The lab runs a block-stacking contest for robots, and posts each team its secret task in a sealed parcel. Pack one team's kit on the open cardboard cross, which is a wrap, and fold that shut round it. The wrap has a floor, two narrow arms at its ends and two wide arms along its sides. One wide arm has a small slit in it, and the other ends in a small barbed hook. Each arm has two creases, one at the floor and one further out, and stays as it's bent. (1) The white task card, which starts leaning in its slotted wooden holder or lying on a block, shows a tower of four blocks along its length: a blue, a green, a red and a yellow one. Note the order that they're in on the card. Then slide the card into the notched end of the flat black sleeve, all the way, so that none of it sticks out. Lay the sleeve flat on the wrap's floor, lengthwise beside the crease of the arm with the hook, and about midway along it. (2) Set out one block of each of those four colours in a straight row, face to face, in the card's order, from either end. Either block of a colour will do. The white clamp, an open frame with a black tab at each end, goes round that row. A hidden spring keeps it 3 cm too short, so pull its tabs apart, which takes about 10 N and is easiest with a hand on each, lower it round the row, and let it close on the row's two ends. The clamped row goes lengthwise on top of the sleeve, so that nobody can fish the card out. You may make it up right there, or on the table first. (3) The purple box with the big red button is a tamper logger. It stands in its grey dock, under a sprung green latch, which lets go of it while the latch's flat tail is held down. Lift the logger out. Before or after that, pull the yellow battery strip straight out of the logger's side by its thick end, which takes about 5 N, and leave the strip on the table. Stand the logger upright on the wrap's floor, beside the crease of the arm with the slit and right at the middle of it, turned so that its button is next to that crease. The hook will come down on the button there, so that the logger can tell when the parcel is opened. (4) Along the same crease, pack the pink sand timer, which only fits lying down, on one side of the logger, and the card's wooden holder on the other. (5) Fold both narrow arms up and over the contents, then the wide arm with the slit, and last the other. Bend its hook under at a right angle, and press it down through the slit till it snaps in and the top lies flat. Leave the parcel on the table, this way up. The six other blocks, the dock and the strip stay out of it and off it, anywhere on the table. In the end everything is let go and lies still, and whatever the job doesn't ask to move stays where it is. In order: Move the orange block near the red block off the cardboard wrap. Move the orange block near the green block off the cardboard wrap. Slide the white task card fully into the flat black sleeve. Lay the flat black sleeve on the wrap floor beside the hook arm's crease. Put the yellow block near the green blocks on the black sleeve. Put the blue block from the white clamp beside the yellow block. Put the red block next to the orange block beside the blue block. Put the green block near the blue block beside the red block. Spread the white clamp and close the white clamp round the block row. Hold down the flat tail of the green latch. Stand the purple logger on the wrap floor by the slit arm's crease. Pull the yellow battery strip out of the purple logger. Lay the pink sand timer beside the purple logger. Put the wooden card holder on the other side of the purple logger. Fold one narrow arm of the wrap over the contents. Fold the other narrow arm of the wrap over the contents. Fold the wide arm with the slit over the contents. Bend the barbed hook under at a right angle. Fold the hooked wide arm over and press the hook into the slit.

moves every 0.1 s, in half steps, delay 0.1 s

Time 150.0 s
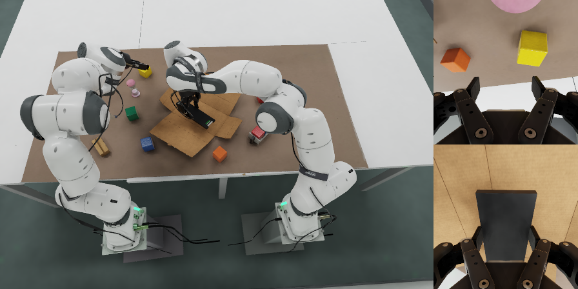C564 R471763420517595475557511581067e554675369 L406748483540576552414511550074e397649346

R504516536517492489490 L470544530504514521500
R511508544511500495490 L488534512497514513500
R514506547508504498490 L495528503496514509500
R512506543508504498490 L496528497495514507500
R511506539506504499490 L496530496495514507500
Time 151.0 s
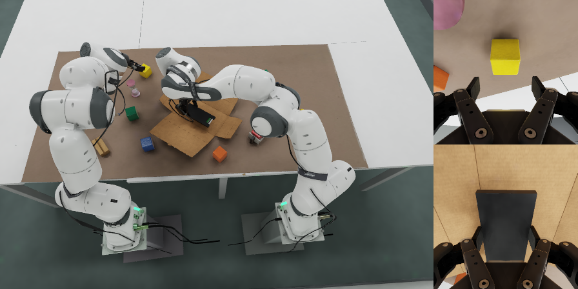C564 R471766425523596485553501585067e550677368 L400755489533579552416500555074e397654353

R496498496 L506494499
R496496496 L504496498
R498498496 L503498496
L500498496
L498498496
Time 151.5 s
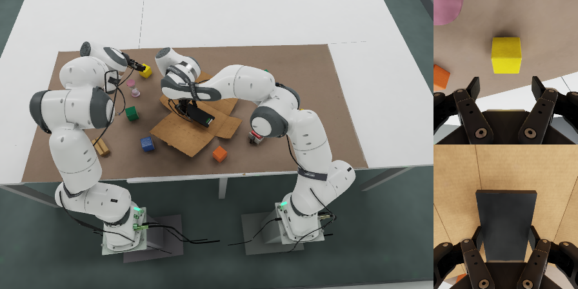C564 R470766424523596485553501585067e550678368 L400755489534579551417500555074e397654353

L498498496
L500498496
L501498497
L503498496
R502526499501498497490 L507524505
R500552500501496497490 L512552514
R500564500 L513572522
R502568499 L513586531
R504548498 L508578538
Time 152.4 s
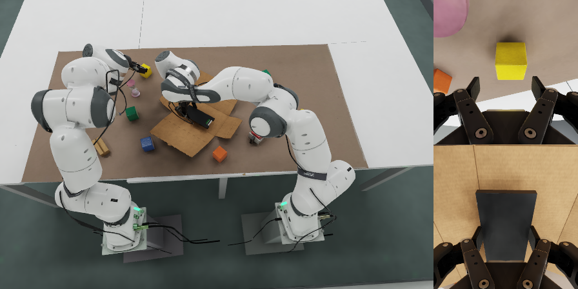C564 R470771425524596486552500586067e549679369 L402760488535579550417502556074e397656355

R506526499 L506568544504496503500
R506510499 L502544539505496502500
R506502499 L498524532505496502500
R506502499 L497510526507496501500
R506502499 L495502521507496501500
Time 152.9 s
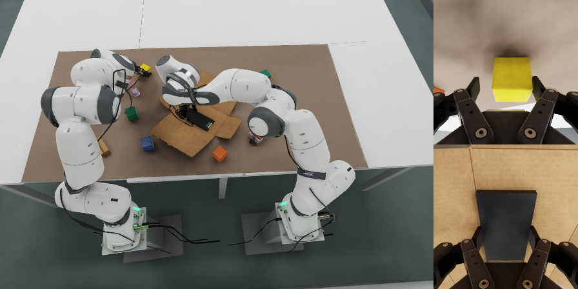C564 R470775424524596485551500586067e548681370 L404770491535580549417501556074e398661361

R506502499 L495502518506496499500
R506502499 L495504516504496500500
R506502499 L497506513
R506502499 L499506512
R506502499 L500506509
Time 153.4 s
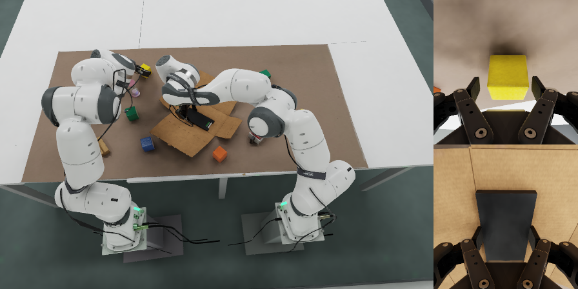C564 R470775424524596486552500586067e549681370 L403770493534579551416501555074e398661362

R506502499 L500504504
R504502500
hold
hold
hold
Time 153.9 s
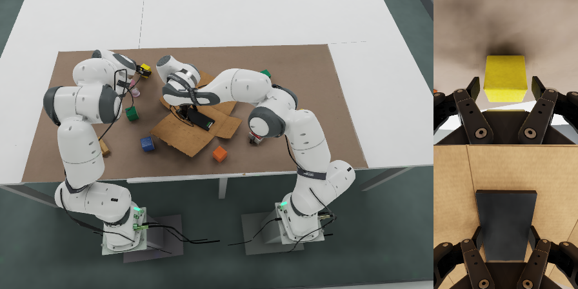C564 R470775425524596486552499586067e549680370 L403771494534579552416500555074e398663363

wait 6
R499502498498500501514 L501498497500500500460
R499502498498500501512 L501498497500500500460
R499502498498500501512 L501498497500500500460
R499502498498500501508 L501498497500500500460
R493496499 L501500497500500500460
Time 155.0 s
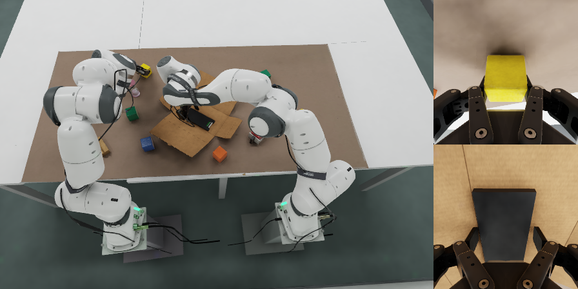C564 R471776425525596486552499586079e549680370 L403770494534579552416500555050e398662363

R490494498 L501500497500500500460
R490494498 L501500497500500500460
R490494498
R490494498
R491494500
R494494501
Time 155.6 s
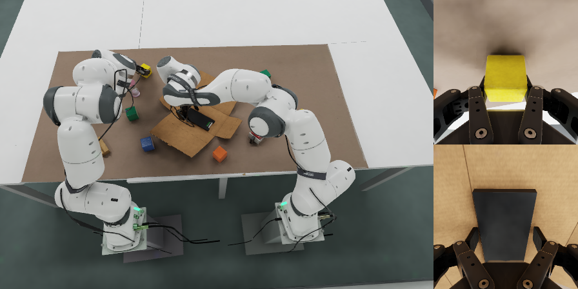C564 R471776424525596486551499586079e549680370 L403770494534579552416500555050e398662363

R496496502
hold
R496476502
R495456503
R496420504 L499468498
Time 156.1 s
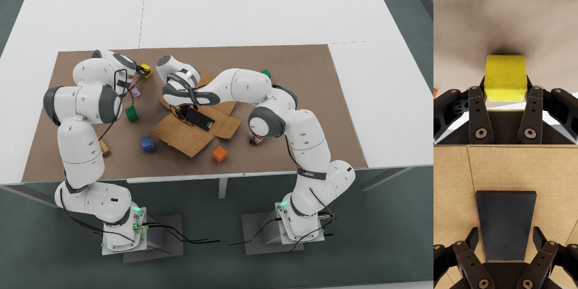C564 R470775425524596486552500586079e549680369 L403770494534579552416500555050e398662362

R496392504499504498500 L499438498
R531382496498522496500 L508414489500504500490
R565382488497538495500 L518402478497508499490
R609396477496560493500 L551410441494524501490
R644408471495572489500 L577422413493538499490
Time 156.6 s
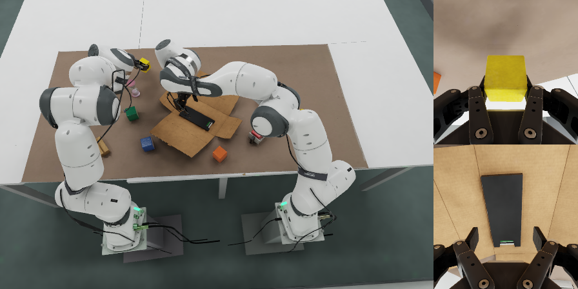C564 R472756426521596482560502580079e552675368 L405759495535577553418498557050e399658358

R668430461494580487500 L600436388491550500490
R680448453493584486500 L609444374494556501490
R681472446493584486500 L616454369495560503490
R678492445494586487500 L617464366496562504490
R676506446495586489500 L617476366496564506490
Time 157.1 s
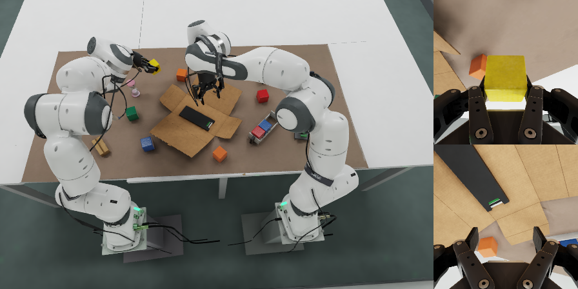C564 R497742423512593466591504542079e570658362 L424747477550577539438500579050e398649345

R676512446495586489500 L617488366496564506490
R674512445496586491500 L616496369498564505490
R671512444495588494500 L614502370498566505490
R667518446495588494500 L612502371498566505490
R665524445496588496500 L610502371497566508490
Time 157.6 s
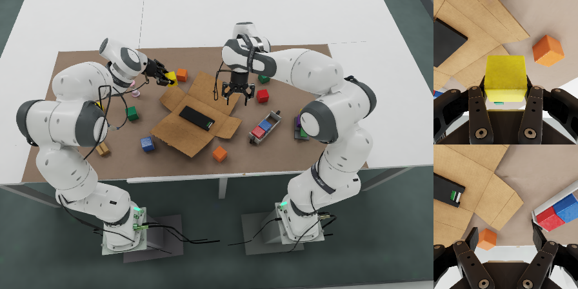C564 R526743417494591458600503491079e584645347 L449744454562577517474499597050e399645336

R663536446496588496500 L609504374499564507490
R658546446495588498500 L608508375499564507490
R640548448495578498500 L604516377499564507490
R619544452496568500500 L602524378499564507490
R573530462497546499500 L600534383499564507490
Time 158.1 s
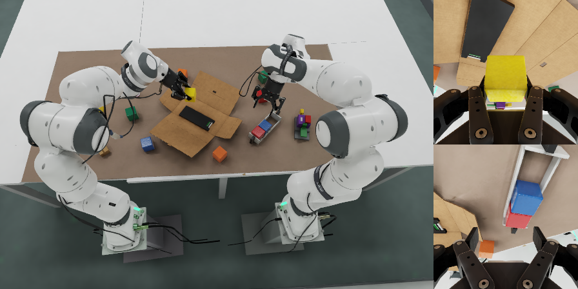C564 R555749412473588462583501444079e592640332 L473745431563577492515499599050e403644333

R535516471500528496500 L600544388499562507490
R510506479500514496500 L587548405499556507490
R501500484500508496500 L574548423499548507490
R499500485501508497500 L542536459499534507490
R499502485501506497500 L516522488496520506490
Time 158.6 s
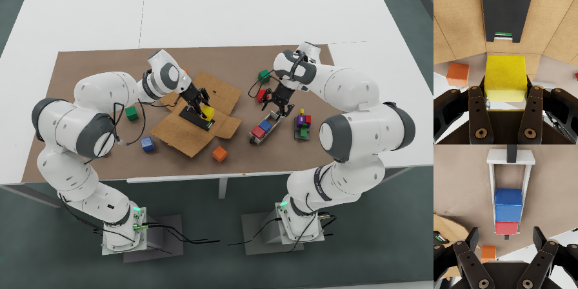C564 R562752409467588465574501433079e593639328 L492751410557578472547498588050e407644333

R500502487501506497500 L498510510498512505490
R501500488 L491504518498508505490
R501498493 L490504516498506505490
L490504516496506506490
L492504515496504506490
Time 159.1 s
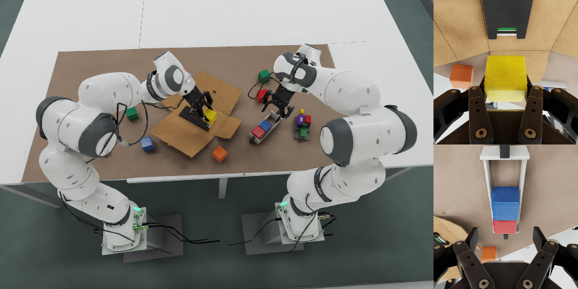C564 R562752407468588466572500431079e593638325 L494753408554578469552497585050e408645334

L495504513
R500502504 L500504509
R499502503 L504502503
R499502503 L504498496
R499502503 L504496494
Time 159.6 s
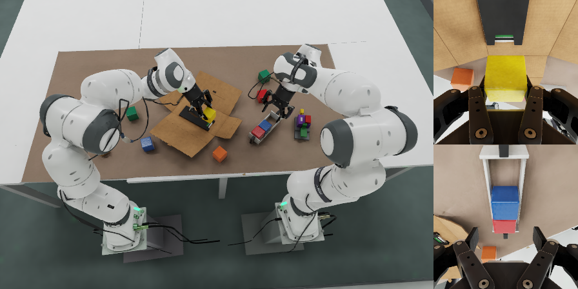C564 R562752407468588466572500431079e593638324 L493754410552579467553500585050e409647337

R499502503 L501496493
R499502503 L500496496
R499502503 L496496497
R499502503 L496496497
R499502503 L496496497
R499502503 L496496497
R500502504 L496496497
R500500504 L496498497
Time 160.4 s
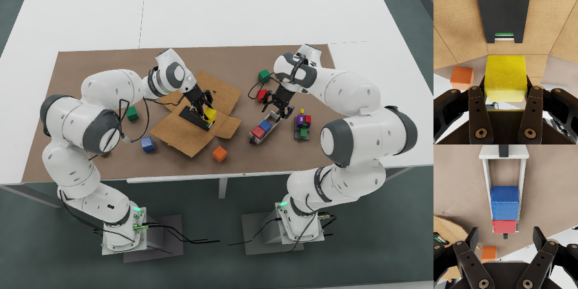C564 R562752407468588466572500431079e593638325 L494753410552579467553500585050e409647337

R500500504 L496500497
R500498504 L496502496
R500498504 L497504495
R500498504 L497504495
L498502496
hold
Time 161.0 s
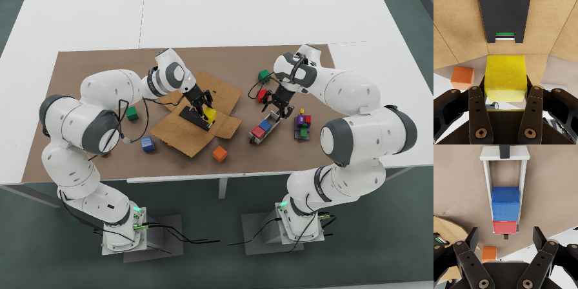C564 R562752408467588466572500431079e593638325 L493753409552579467553500585050e409646337

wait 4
R494526492500498500500 L500524500
R488556486 L500546500
R484576481500496500500 L500566500
R483590475 L504582503
R485582474 L508578507
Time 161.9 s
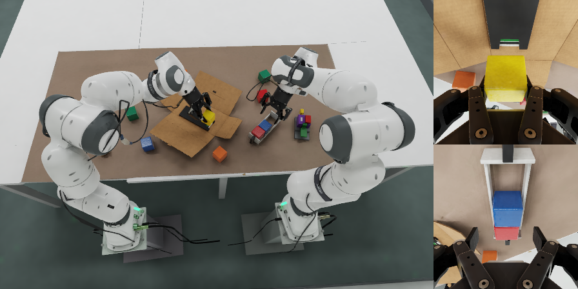C564 R561758407468588466573500431079e593639328 L492757408551580468552501585050e409646337

R488568475 L512568510
R493542481 L514546511501500493490
R495522485 L517526512500500491490
R496508488 L519512511500500491490
R497504490 L518506509500500491490
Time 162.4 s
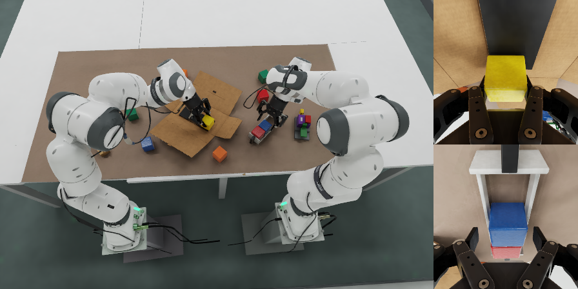C564 R559768405468588464573499432079e593640334 L491767408549581468553502585050e411649341

R499504489 L518504509500500491490
R499504489 L516504510500500491490
R499502489 L514506511499500494490
R502500490 L509508509
R503496492 L509506509
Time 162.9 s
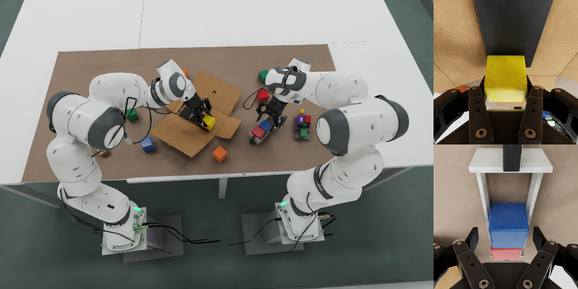C564 R558769405468588465573499432079e593640333 L492767408552579468553500585050e411649341

R504494496 L506502508
R504492498 L506498508
R504494500 L504496504
hold
hold
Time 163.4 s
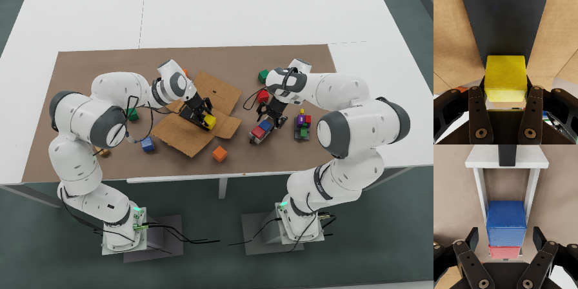C564 R558768404468588466573500432079e593639332 L493767410553579468553500585050e411650343

L497498495
L497498495
L497498495
L497498495
L497498495
L497498495
L498500496
hold
